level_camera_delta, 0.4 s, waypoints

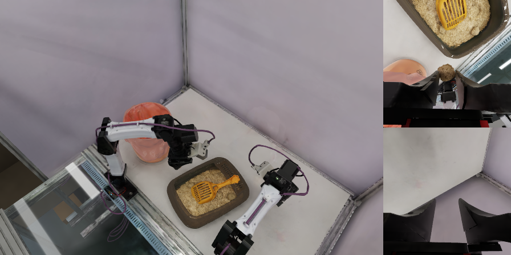R 382 986 411, 34 88 32, 74 -46 49, 51. L -59 963 549, 28 96 -10, -11 -7 -99, 37. Camera 1200, 0 79 61, 100 0 0

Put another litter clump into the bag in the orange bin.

R500500500500500500499 L466462555512452492494
